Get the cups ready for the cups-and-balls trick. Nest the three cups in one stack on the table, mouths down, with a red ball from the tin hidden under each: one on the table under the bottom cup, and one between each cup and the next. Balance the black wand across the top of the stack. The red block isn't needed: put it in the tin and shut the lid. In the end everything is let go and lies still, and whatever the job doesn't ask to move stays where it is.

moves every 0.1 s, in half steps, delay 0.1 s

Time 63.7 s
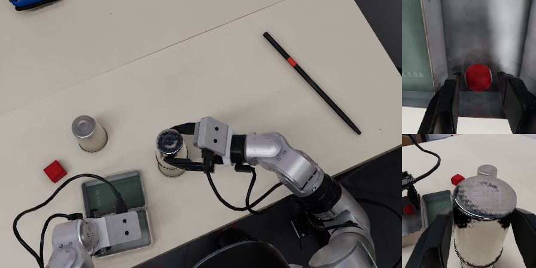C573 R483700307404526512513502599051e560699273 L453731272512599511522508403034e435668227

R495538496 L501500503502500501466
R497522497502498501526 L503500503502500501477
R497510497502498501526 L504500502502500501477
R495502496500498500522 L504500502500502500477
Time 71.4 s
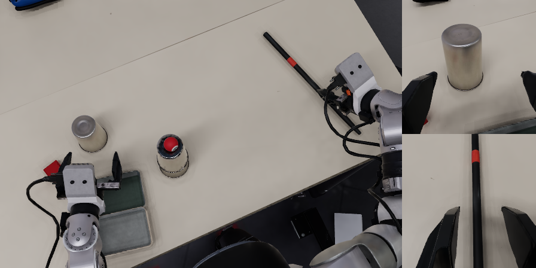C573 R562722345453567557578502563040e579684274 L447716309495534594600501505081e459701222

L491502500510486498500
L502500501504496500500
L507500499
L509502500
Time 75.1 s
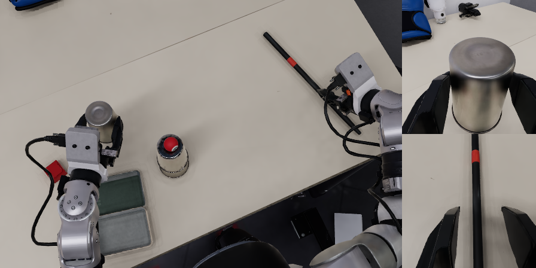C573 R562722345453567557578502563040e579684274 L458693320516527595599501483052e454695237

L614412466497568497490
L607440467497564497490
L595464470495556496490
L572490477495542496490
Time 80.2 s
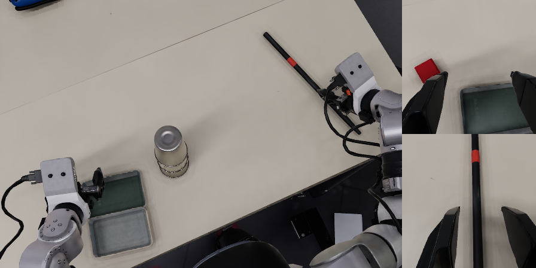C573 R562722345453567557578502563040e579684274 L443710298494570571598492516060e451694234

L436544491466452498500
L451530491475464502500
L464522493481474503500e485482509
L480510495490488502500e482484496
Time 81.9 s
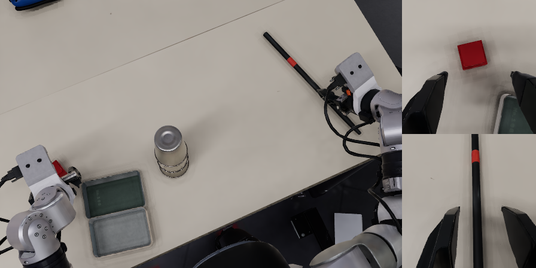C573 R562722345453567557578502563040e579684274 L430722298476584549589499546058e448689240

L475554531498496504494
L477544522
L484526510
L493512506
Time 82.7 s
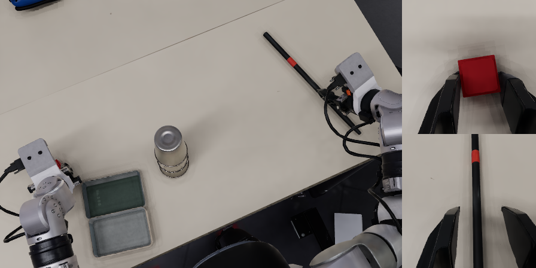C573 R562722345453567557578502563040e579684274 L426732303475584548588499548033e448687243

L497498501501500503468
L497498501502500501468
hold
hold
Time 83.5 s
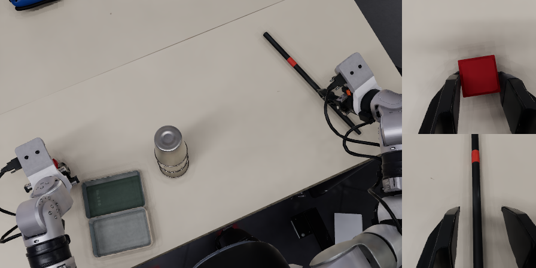C573 R562722345453567557578502563040e579684274 L426728303474583549589500546033e447686241

L537464471501556498490
L550472466497564497490
L550478468499562497490
L545484472499556497490
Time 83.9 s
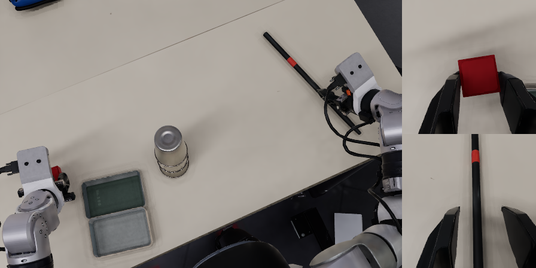C573 R562722345453567557578502563040e579684274 L430721298490583555598501517033e441681234

L544488470500558496490
L543486467499562497490
L544488461499568497490
L552490458499574497490
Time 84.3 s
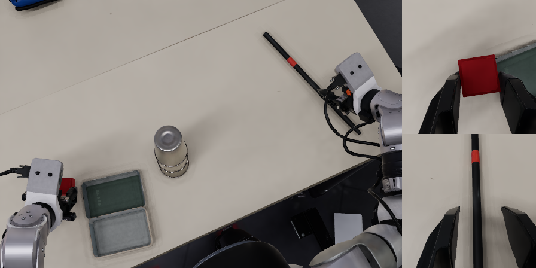C573 R562722345453567557578502563040e579684274 L437718292511583555598499482033e437674227

L545492454500576500490
L546492455503576499490
L542494455503576499490
L541496453500576500490
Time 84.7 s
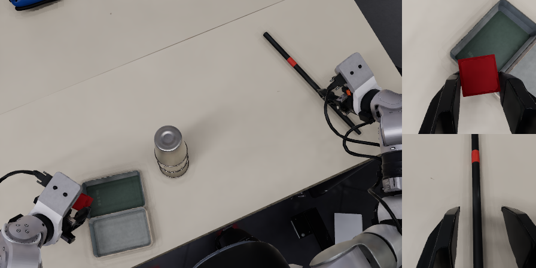C573 R562722345453567557578502563040e579684274 L445716284535582544580498440033e435668221

L538496454502574501490
L531498455502570501490
L527498459502562501490
L524500462499556502490
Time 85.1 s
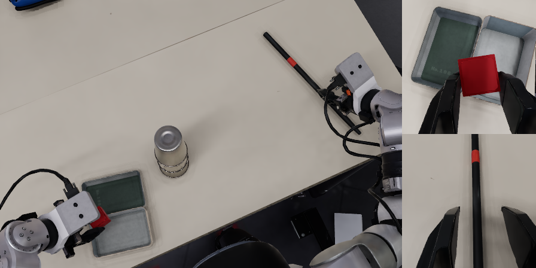C573 R562722345453567557578502563040e579684274 L453715276552581525545498411033e435667220

L516500474500540500490
L509500484500528500490
L499500493500512500490
L495498498
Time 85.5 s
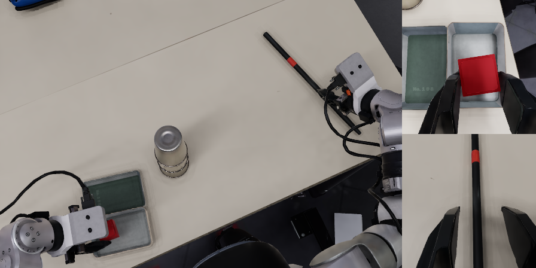C573 R562722345453567557578502563040e579684274 L457716271557581511522498402033e435667220

L493498501
L494498504
L492498503
L492498503
L494498504
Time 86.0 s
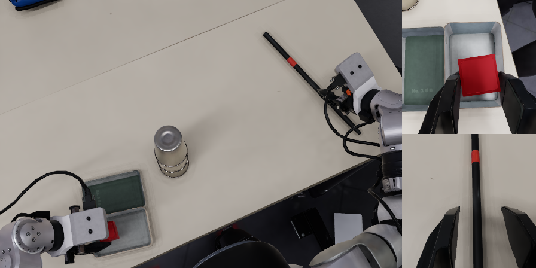C573 R562722345453567557578502563040e579684274 L457716271557582510520498402033e435667221

L497498503
hold
hold
hold
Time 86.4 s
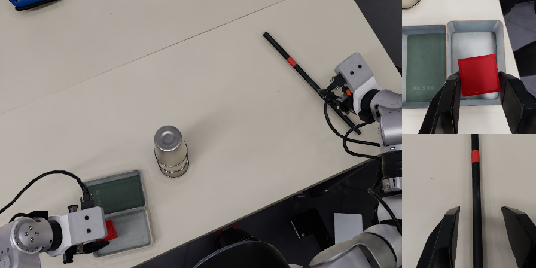C573 R562722345453567557578502563040e579684274 L456715271557582511521498402033e435668221

hold
L516514503
L534530507
L537548506
L528560502
L513558499
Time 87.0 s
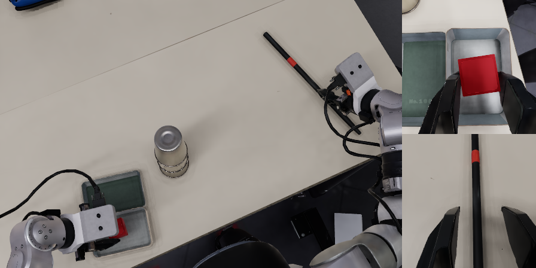C573 R562722345453567557578502563040e579684274 L461720273557581511522498402033e435670222

L504554495
L500534496
L500516496
L503506497500502500514
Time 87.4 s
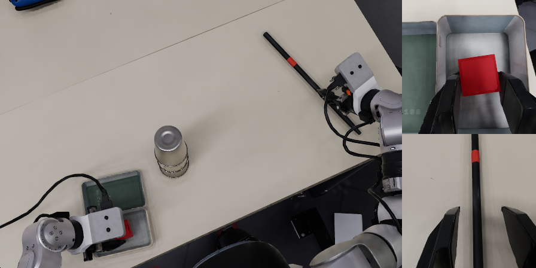C573 R562722345453567557578502563040e579684274 L462728273557582511522498402033e437674223

L506504496500502500505
L504504495
L504504495
L503502497
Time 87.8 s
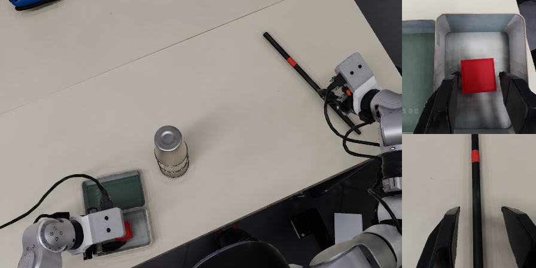C573 R562722345453567557578502563040e579684274 L462728273556582511522499402037e437675223

hold
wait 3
L498480499
L494458499
L488444503
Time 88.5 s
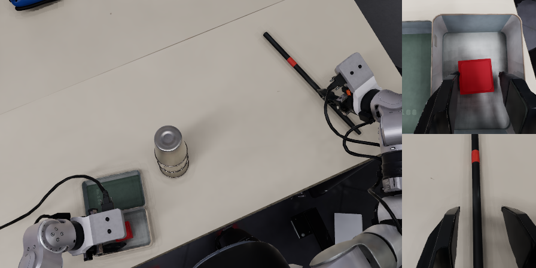C573 R562722345453567557578502563040e579684274 L462727272556582511521498402037e436674223

L487440509504498500500
L465454530511498505483
L442464551519498511483
L428478568525498513490
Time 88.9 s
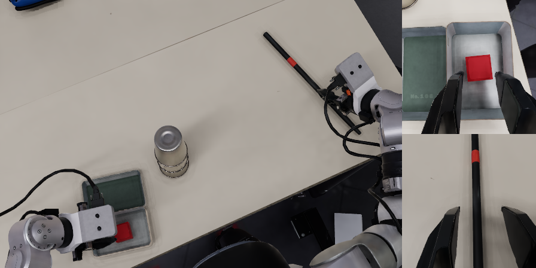C573 R562722345453567557578502563040e579684274 L458719274555583513520502402026e435670223

L419488569525496518500
L432492553519496515500
L447494540515496511500
L469494521508498506500
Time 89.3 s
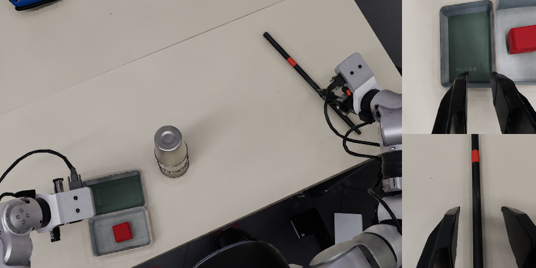C573 R562722345453567557578502563040e579684274 L447717285548585524520516403020e436671228

L484494512505498502500
L491494505
L495492506
L495492506
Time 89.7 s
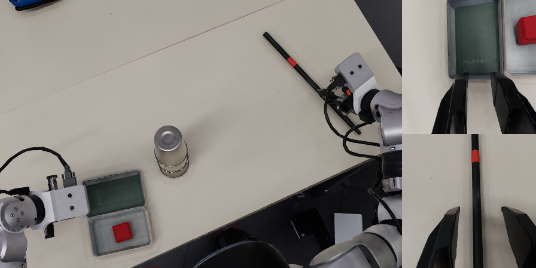C573 R562722345453567557578502563040e579684274 L445717286546585525520518404020e436671230

L496494505
L496494505
L497496503
L497496501
hold
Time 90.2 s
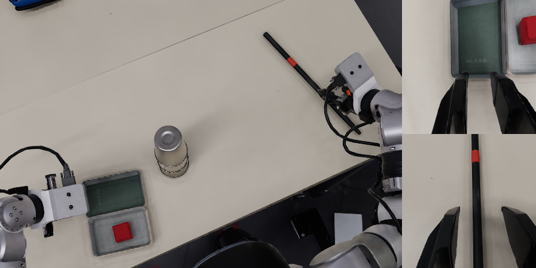C573 R562722345453567557578502563040e579684274 L444717287546585526521519404020e436671230

hold
hold
hold
R490516513 L503508517
R479530523 L506518536
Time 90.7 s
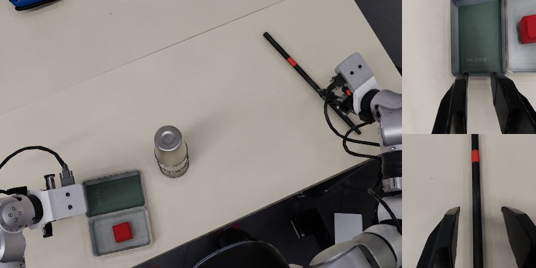C573 R562722346453567557578502563040e578685275 L444717287546585527521519404020e436672231

R470548533500500500486 L508536550
R469556534498500499486 L508550552
R475552531497500497492 L511556538
R481542522 L514558524
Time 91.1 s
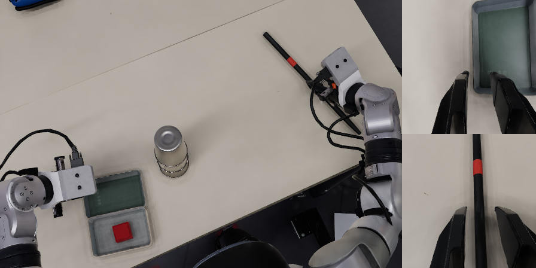C573 R556727352452566558578503562027e572686280 L447721297547584528521520404020e440675239

R490530507 L512550508496502505500
R494518499 L515540507
R495508498500498500473 L507522503
R492504499500498500473 L504512500
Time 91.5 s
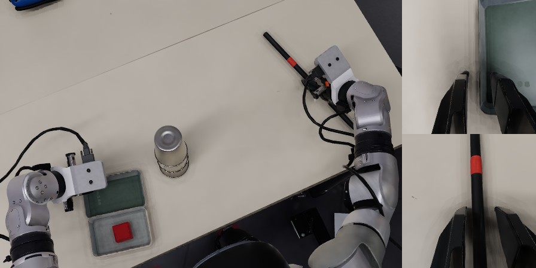C573 R556732354453567558579502562020e568686284 L449729299546584527521519404020e443678244

R492504499500498500487 L503506499
R492504499500498500490 L503506499
R494504499500498500490 L503504497
R495504498498498499490 L503504497
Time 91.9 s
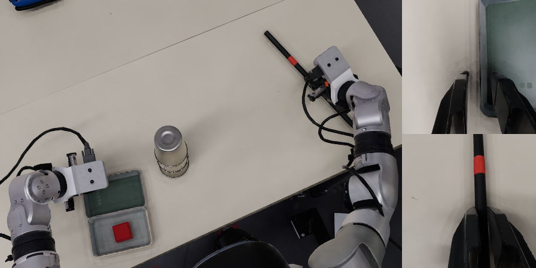C573 R555732354453567558578501562011e568686284 L449729299546585527521519404020e444678244

R496504498 L503502499499502502480
R498504499 L500502500499500502480
L500502500500500500493
hold
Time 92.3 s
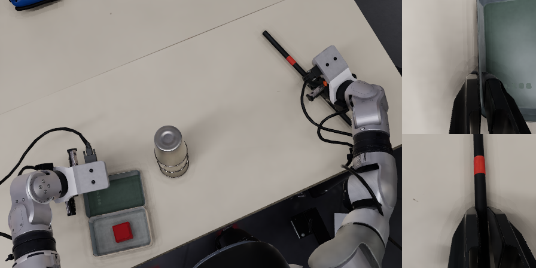C573 R555732354453567558578501563011e568686284 L450730299545585526520519404004e444678245

R502502496
hold
R497482497
R495460496
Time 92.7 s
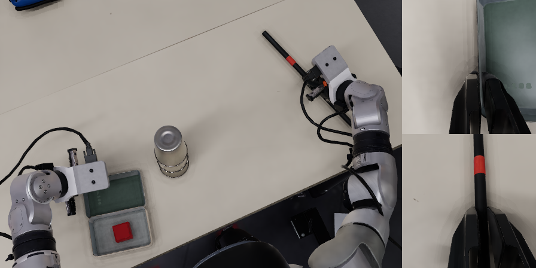C573 R554732354453567557578501563011e568686283 L450730299546585526520519404004e444678244

R468428483501498503490 L501482498505500502497
R442400478505498504490 L501462498512500503497
R409378468507494503490 L504452495520500505497
R395372461507492503490 L510452498528500502498
